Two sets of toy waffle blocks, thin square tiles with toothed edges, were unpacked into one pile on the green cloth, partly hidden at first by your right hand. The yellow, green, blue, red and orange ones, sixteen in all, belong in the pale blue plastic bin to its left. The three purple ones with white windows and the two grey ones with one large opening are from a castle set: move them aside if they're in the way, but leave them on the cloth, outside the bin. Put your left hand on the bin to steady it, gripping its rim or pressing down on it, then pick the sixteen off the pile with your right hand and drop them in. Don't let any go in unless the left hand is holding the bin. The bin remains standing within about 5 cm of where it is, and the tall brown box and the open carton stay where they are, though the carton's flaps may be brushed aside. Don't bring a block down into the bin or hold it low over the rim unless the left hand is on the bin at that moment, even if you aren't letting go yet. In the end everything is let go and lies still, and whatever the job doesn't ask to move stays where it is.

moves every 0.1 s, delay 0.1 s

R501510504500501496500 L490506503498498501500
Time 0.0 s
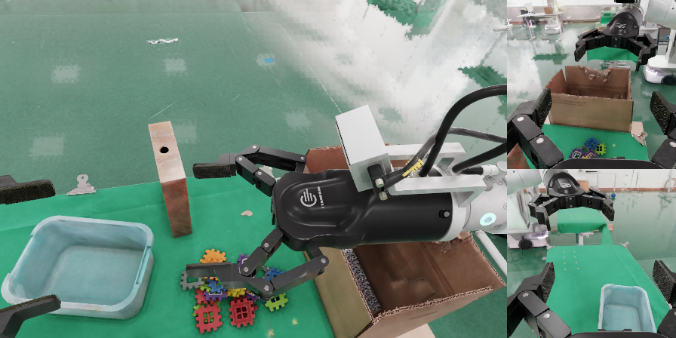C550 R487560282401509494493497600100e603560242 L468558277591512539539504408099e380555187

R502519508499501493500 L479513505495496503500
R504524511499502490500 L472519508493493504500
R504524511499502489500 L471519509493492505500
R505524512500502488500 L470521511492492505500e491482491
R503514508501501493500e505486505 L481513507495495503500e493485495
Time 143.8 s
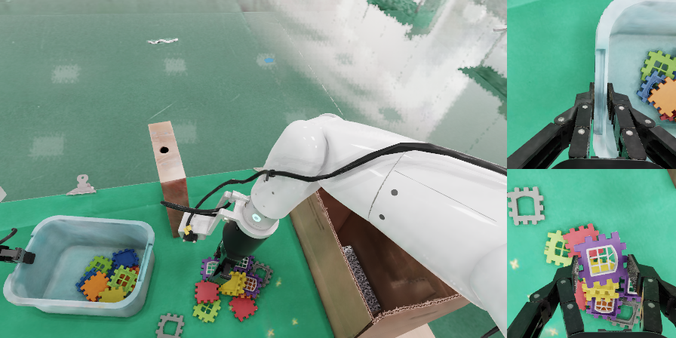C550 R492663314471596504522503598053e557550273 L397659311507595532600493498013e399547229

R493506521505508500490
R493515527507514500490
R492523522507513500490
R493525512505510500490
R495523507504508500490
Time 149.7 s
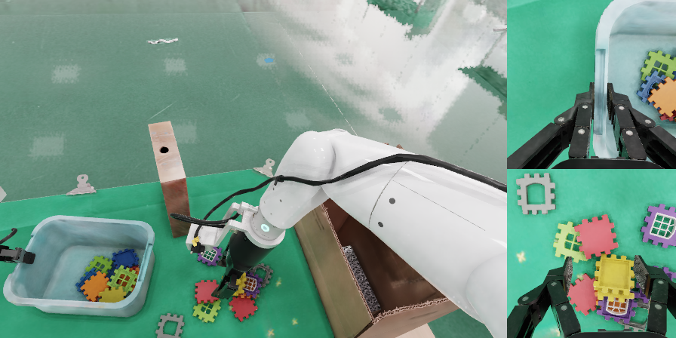C550 R497670306471596496516508598065e557553272 L397659311507595532600493498013e399547229

R511512507503505490500
R509513507503506491500
R505515504502503494500
R501516501501502496500
R499514499
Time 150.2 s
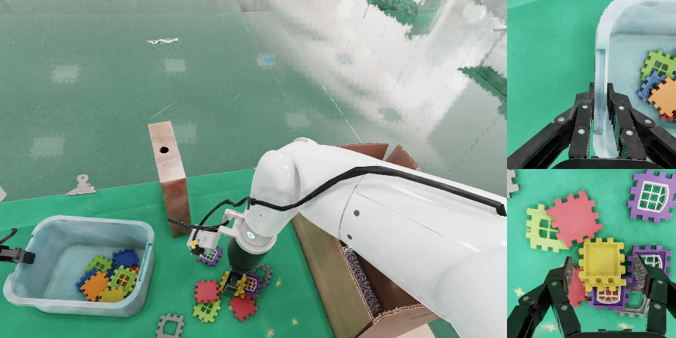C550 R501677309485599502525502597065e550554272 L397659311507595532600493498013e399547229

R496511499
R497508500
R496505499
R496502499500500500476
R497500499500500500476
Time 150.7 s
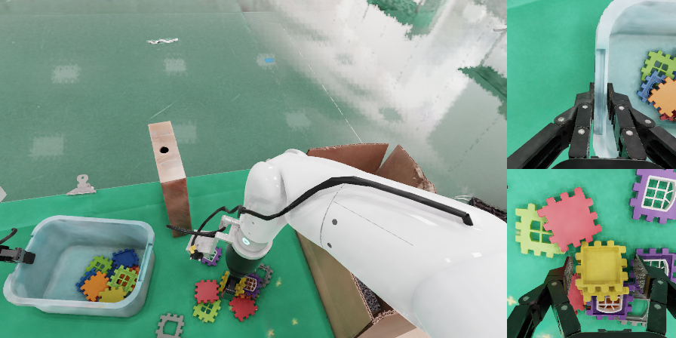C550 R501681309486599502525502597057e547556271 L397659311507595532600493498013e399547229

R498500499500500500484
R499500499500500500492
R499500499500500500492
R499500500500500500492
R500494500
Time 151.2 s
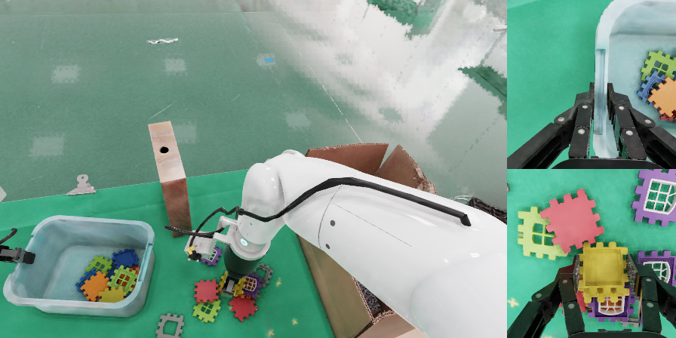C550 R501681309486599502525501597050e547555271 L397659311507595532600493498013e399547229

R500489500
R501478501
R502470501
R498463503
R496461503
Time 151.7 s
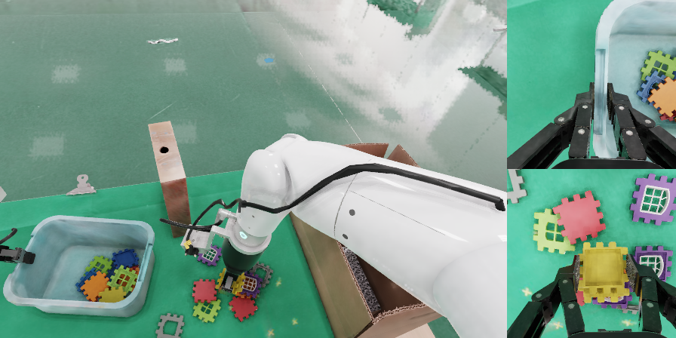C550 R499670308486599502525502597050e550550273 L397659311507595532600493498013e399547229

R493468502
R492475501
R495487500
R496494500
R499499499
